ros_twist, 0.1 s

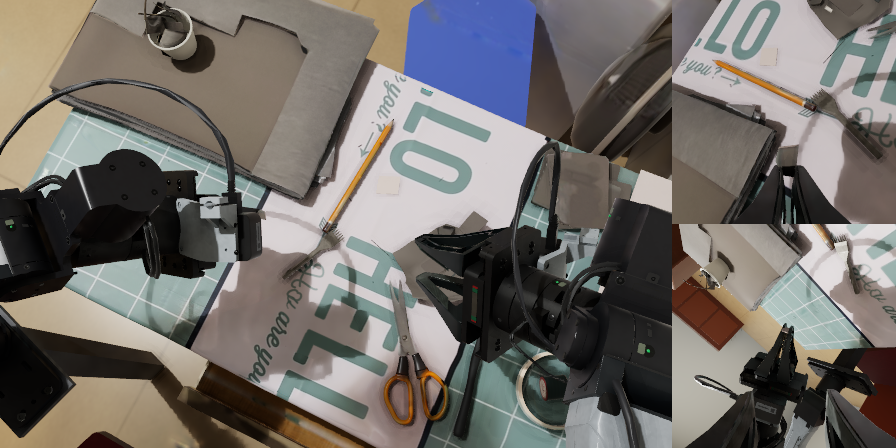R 381 0 203, -14 79 -60, -53 -57 -63, 36. L 304 176 108, 69 -35 -64, -65 -68 -32, 7. Camera 239 -16 826, 17 16 -97, 69 -73 0

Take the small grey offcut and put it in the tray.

right_twist: {linear: {x: -0.015, y: 0.067, z: -0.060}, angular: {x: -0.04, y: 0.03, z: 0.01}}
right_gripper: {position: 0.036}
left_twist: {linear: {x: 0.051, y: -0.138, z: 0.044}, angular: {x: -0.03, y: -0.62, z: -0.42}}
left_gripper: {position: 0.006}
